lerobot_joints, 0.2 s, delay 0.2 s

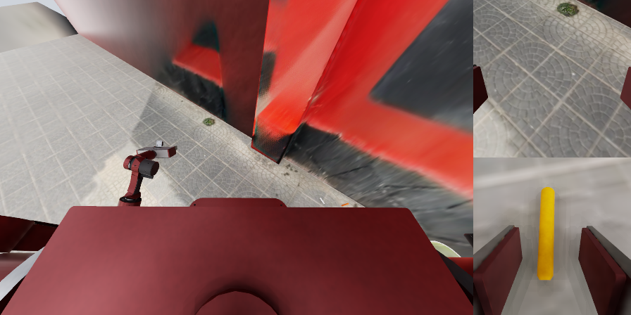R joints 93 -96 -16 -44 -73 -11 56, 231 -652 18, 41 -57 -71, -81 -59 1, 38. L joints -86 -88 108 -125 14 75 -17, 566 423 449, 74 2 -67, 2 -100 0, 92. Torso joints 195. Base. Camera 96 -1 1086, 53 1 -84, 1 -100 -1
{"right_j1.pos": 92.5, "right_j2.pos": -96.0, "right_j3.pos": -16.4, "right_j4.pos": -44.3, "right_j5.pos": -73.2, "right_j6.pos": -10.6, "right_j7.pos": 55.6, "right_grip.pos": 41, "left_j1.pos": -86.0, "left_j2.pos": -87.8, "left_j3.pos": 107.6, "left_j4.pos": -124.9, "left_j5.pos": 14.0, "left_j6.pos": 74.6, "left_j7.pos": -17.5, "left_grip.pos": 100, "t1.pos": 195.3, "forward.pos": 0.0, "left.pos": 0.0, "turn_left.pos": 0.0}

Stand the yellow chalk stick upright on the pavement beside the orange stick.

{"right_j1.pos": 92.9, "right_j2.pos": -96.3, "right_j3.pos": -15.1, "right_j4.pos": -44.1, "right_j5.pos": -72.6, "right_j6.pos": -11.5, "right_j7.pos": 54.5, "right_grip.pos": 0, "left_j1.pos": -86.0, "left_j2.pos": -87.8, "left_j3.pos": 107.6, "left_j4.pos": -124.9, "left_j5.pos": 14.0, "left_j6.pos": 74.6, "left_j7.pos": -17.5, "left_grip.pos": 100, "t1.pos": 195.3, "forward.pos": -0.1, "left.pos": -0.1, "turn_left.pos": 0.0}
